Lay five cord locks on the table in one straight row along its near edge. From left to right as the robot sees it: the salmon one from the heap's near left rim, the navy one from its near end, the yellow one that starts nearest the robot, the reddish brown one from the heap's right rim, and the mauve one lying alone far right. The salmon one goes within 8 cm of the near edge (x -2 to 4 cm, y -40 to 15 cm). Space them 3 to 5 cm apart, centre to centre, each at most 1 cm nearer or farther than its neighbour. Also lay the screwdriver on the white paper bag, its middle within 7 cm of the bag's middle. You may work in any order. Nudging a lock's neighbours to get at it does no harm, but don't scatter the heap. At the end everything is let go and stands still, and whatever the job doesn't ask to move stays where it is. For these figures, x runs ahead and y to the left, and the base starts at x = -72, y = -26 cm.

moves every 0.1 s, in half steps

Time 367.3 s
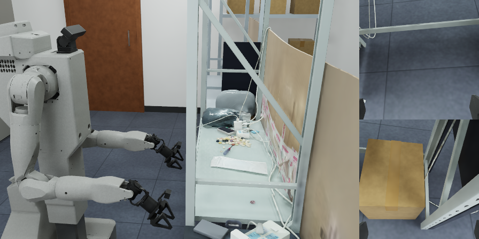C521 R491732541577561482490484402089e341702568 L502739685577564497488510401090e351702694 E500542

R481476514508500495500 L480472496494498501500 B500500502
R460452522513500493500 L461442490490498501500
R441432534517498490500 L450416481486498501500
R434434541519498490500 L446416479486498505500
R445436536513500493500 L468424479491500511500
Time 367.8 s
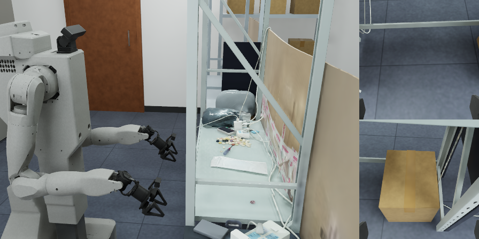C521 R483720547581558490491495401089e332702571 L493726683575566494489504401090e345702692 E500542

R459440528510500495500 L482442482497502514500
R477464512 L505462487499502508500
R487468507 L509460493505504510500e574458714
R484464506 L508458501508504515500e592444722
R485464508 L507452493508504519500e617426728
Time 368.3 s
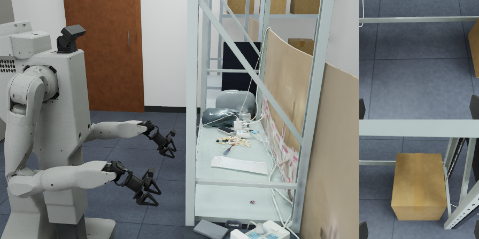C521 R477709553582556493492500400089e327702574 L492719678570571490487499401090e351700710 E500542

R489460507 L507446487508506521500e632414716
R488468505 L505444493511506525500e641404701
R488468505 L506442495513506527500e647398684
R489468507 L506440497515506529500e649394666
R489466507e495500492 L508438499515506529500e649392644
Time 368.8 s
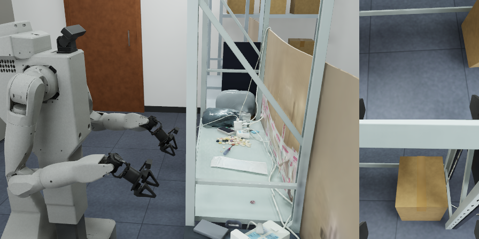C521 R474701556582556493492500400089e326701575 L492712673562577489484499401090e367690732 E500542

R489466507e495500490 L510434501515506527500e643394621
R489468507 L515432505513506525500e624388590
R488468503 L516430502512506521500e606374572
R488462503 L518432500510504519500e615328585
R488458505 L522434502510502517500e673238624
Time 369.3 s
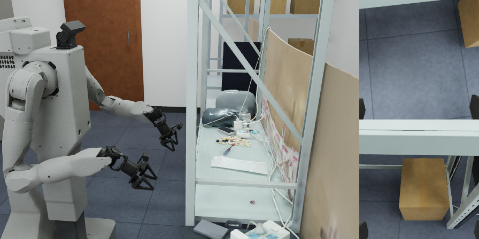C521 R472695558583556494492501400089e324697575 L492704669551585489479500402090e385672747 E500542

R488456505 L522438502510502519500e686226612
R488458503 L525440506513502525500e699216599
R488460505e499500492 L523438508513500531500e705202582
R490464505e494498440 L525424512516500539500e714176567
R491466507 L530406517518500544500e720152553
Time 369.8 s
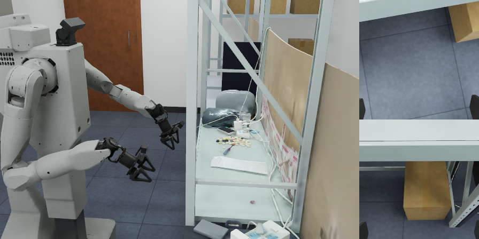C521 R470687562582557494491502400089e323693572 L493698660546588485471499404090e401655753 E500542

R490464499 L534388523523498550500e724130534
R489460495e503486387 L537372525526498556500e719120520
R493472495e495466414 L541360528526504556500e702134512
R500484496 L537384551525492550500e680148514
R499488490 L541372552527496550500e665160506
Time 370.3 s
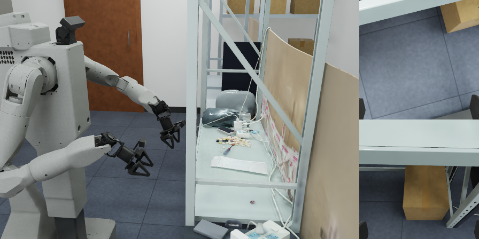C521 R468681563583556494492500400089e322689553 L493693653538591483465497406090e413643753 E500542

R499494494e493466467 L539404572526486540500e638198514
R495496494e490450457 L541398568527488546500e633204501
R499492490 L547392564524494542500e618228492
R501492490 L545402564524492540500e605246488
R498498502 L546414562524488538500e595270481
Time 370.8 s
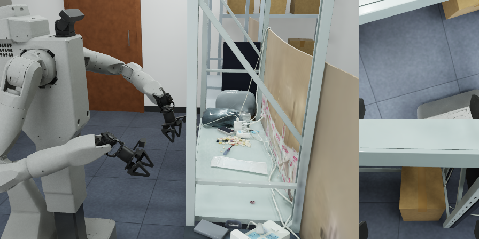C521 R468680561583556492491499400089e320678548 L494683653527595487464497407090e424619752 E500542

R497498506e492444459 L544432558523488532500e579310482
Re493442452 L543440544519494528500e568346475
R501504492 L538452534517492526500e555372470
R501504490 L538446520512498521500e545394467
R498504504 L531454509510496515500e531420469
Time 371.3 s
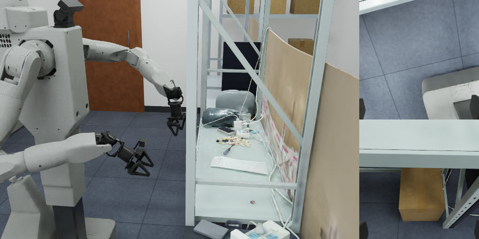C521 R469680561583556492491499400089e319666543 L498676659510599496467500406090e433597749 E500542

R497504506 L525448489505498508500
R498504500e496430480 L505462485503500508500
R500504498e496432484 L497474488505502510500
R500504496 L499474490505500510500
R500504498 L503470488503500508500
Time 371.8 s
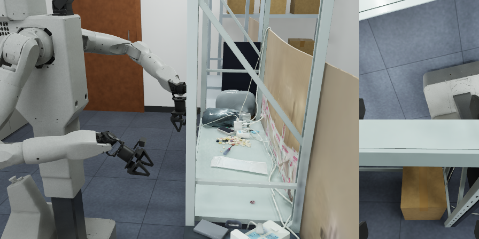C521 R468680561582556492491500400089e318653541 L500670658505600499466501406090e436588743 E500542

R498504502 L503468488501502508500
R498506504 L503470490503502508500
R500510500e498456504 L503476492503500506500e506470481
R498510500 L501478494503500506500
L499480492
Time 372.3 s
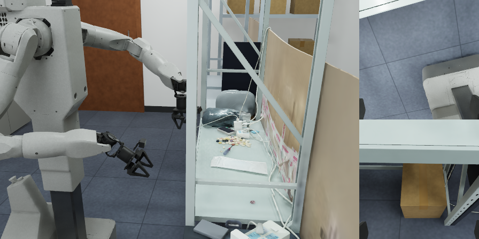C521 R468681561582557492491499400089e318644541 L501666656501600499465500406090e437583739 E500542

Re500476502 L501486494e505476489
R500508500e500480502 L502492498e505480491
R498508500 L502490498
L504488496
L504490496
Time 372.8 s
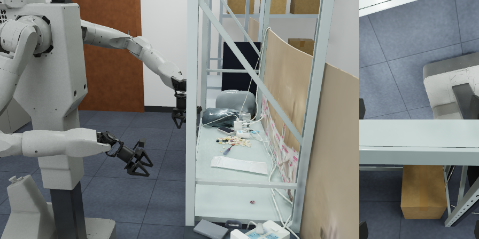C521 R468681561582556492491500400089e318641542 L501666656500600500465500406090e437581738 E500542

L502494496
L500496498
hold
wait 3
B504502500
B508505500
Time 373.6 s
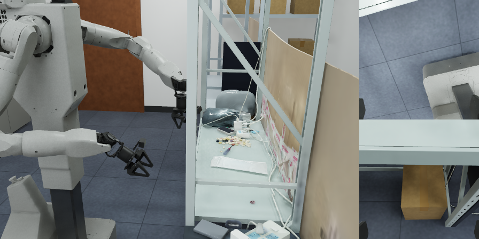C521 R468681561582556492491500400089e318641542 L501666656500600500465500407090e438581738 E500542

B512508500
B515510500
B517512500
B517512500
B517512500
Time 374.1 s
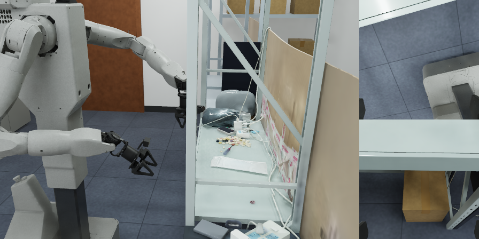C521 R473681564582556492491500400089e322641544 L506666658500600500464500407090e442581740 E500542

B517512500
B517512500
B517512500
B517512500
B517512500
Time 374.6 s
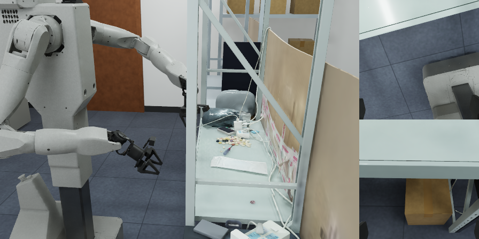C521 R478681566582556492491500400089e327641546 L511666661500600500464500407090e448581743 E500542

B516513500
B516513500
B516513500
B517512500
B517512500
